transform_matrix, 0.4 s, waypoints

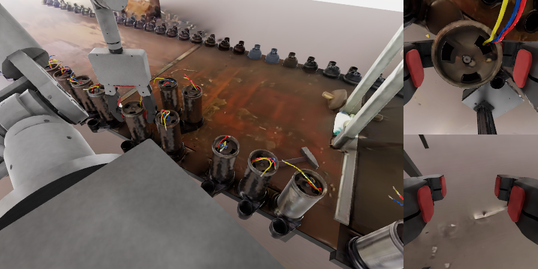R 486 -427 -223, 75 -3 -66, -3 -100 2, 106. L 339 671 135, -2 0 -100, 66 -75 -1, 86. Base. Head 46 48. Camera 120 44 698, 46 48 -74, 72 -69 0
right matrix: 0.659 -0.029 0.752 0.486 -0.004 -0.999 -0.035 -0.427 0.752 0.020 -0.658 -0.223; gripper: 0.106
left matrix: 0.753 0.658 -0.017 0.339 0.658 -0.753 0.000 0.671 -0.012 -0.011 -1.000 0.135; gripper: 0.086
base: 0.000 0.000 0.000
head: 0.801 0.836

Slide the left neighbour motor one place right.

right matrix: 0.659 -0.029 0.752 0.486 -0.003 -0.999 -0.036 -0.427 0.752 0.022 -0.659 -0.224
left matrix: 0.721 0.693 -0.015 0.348 0.693 -0.721 0.001 0.658 -0.010 -0.011 -1.000 0.136
